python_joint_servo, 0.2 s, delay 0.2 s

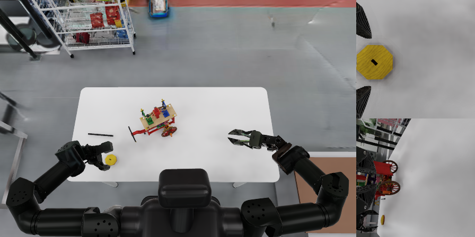R joints -65 -81 100 -94 132 26 -39, 412 -253 152, 29 82 -49, -96 25 -15, 17. L joints -109 91 -141 -112 23 24 -41, 307 409 28, 8 -24 -97, -96 -29 0, 76. Camera 29 1 1346, 37 1 -93, 1 -100 -1
right.servo_j([-1.138, -1.421, 1.746, -1.643, 2.304, 0.446, -0.673])
right.gripper.move(0.017)
left.servo_j([-1.898, 1.581, -2.460, -1.956, 0.409, 0.421, -0.717])
left.gripper.move(0.076)

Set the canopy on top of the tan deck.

left.servo_j([-1.870, 1.529, -2.484, -1.924, 0.453, 0.395, -0.654])
